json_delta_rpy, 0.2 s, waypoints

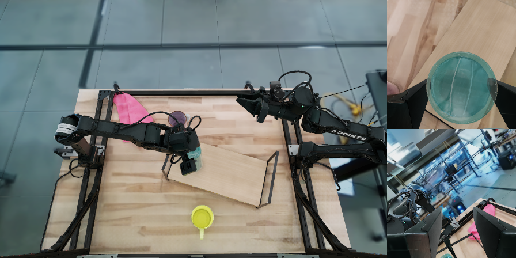R 113 -141 370, 29 95 6, 79 -20 -58, 36. L -10 20 184, 15 -51 -85, -96 -26 -1, 68. Camera -303 13 1038, 42 0 -91, 0 -100 0

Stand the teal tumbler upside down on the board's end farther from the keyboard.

{"right": {"position": {"x": -0.3, "y": -0.4, "z": -0.3}, "rotation": {"roll": -0.1, "pitch": 0.1, "yaw": -0.3}}, "left": {"position": {"x": -0.4, "y": 1.5, "z": -4.4}, "grip": 1.00}}
